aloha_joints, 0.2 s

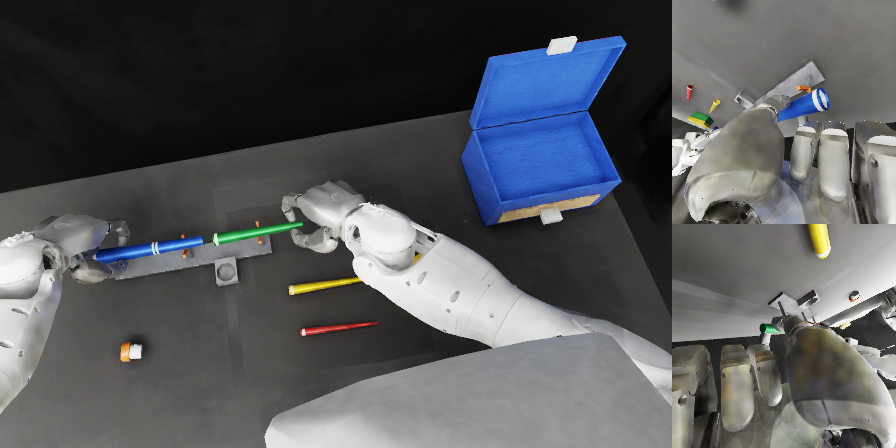R joints 53 -13 26 57 -123 -1 -8, 541 60 69, 16 50 -85, -98 1 -18, 11, tips -37 -85 194, -35 -102 192, -19 -77 100, 0 -79 94, 19 -84 81. L joints 68 -44 7 45 -108 3 20, 545 354 69, -1 -16 -99, 100 -2 0, 23, tips -42 82 195, -40 112 196, -17 76 101, 2 78 95, 22 81 85. Camera 191 52 875, 38 -8 -92, -20 -98 0
[1.180, -0.766, 0.121, 0.788, -1.884, 0.054, 0.351, 0.24, -0.042, 0.082, 0.195, -0.040, 0.112, 0.196, -0.017, 0.076, 0.101, 0.002, 0.078, 0.095, 0.022, 0.081, 0.085, 0.922, -0.222, 0.462, 0.994, -2.145, -0.017, -0.141, 0.12, -0.037, -0.085, 0.194, -0.035, -0.102, 0.192, -0.019, -0.077, 0.100, 0.000, -0.079, 0.094, 0.019, -0.084, 0.081]

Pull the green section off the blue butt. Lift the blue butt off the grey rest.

[1.207, -0.836, 0.131, 0.901, -1.880, 0.108, 0.318, 0.00, -0.042, 0.082, 0.195, -0.040, 0.112, 0.196, -0.017, 0.076, 0.101, 0.002, 0.078, 0.095, 0.022, 0.081, 0.085, 0.925, -0.245, 0.471, 1.054, -2.139, 0.016, -0.168, 0.00, -0.037, -0.085, 0.194, -0.035, -0.102, 0.192, -0.019, -0.077, 0.100, 0.000, -0.079, 0.094, 0.019, -0.084, 0.081]
